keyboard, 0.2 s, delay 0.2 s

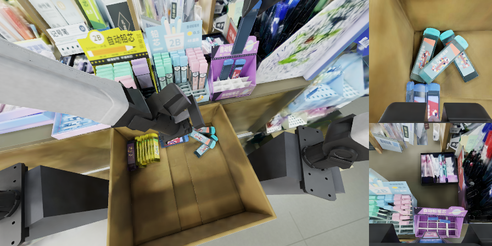R 138 129 330, -14 77 62, 98 0 22, 27. L -37 456 192, 43 88 18, 27 7 -96, 0. Camera 519, 0 88 48, 100 0 0

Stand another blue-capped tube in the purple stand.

R> f5 w1 x11
